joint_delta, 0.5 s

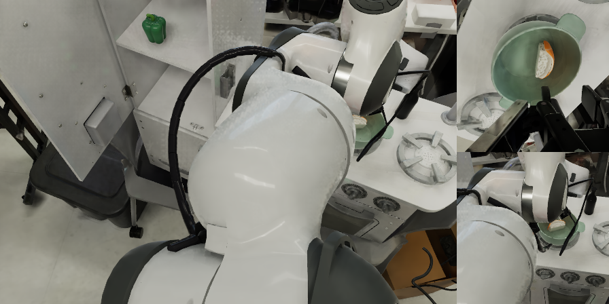R joints 14 38 -49 -96 22 139 55, 652 -371 395, 19 -31 -93, 98 -2 21, 40. Camera 207 12 1034, 51 -11 -86, -21 -98 0

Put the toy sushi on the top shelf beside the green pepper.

R492532507507510510542499
